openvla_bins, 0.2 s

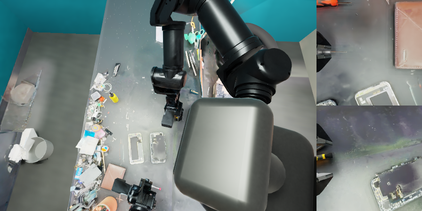R 87 65 836, 10 55 83, -95 -19 25, 45. L -63 393 766, -1 23 97, 30 -93 22, 9. Camera 897, 0 -29 -96

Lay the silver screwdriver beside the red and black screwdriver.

132 124 132 135 124 124 111 127 133 131 122 128 128 0
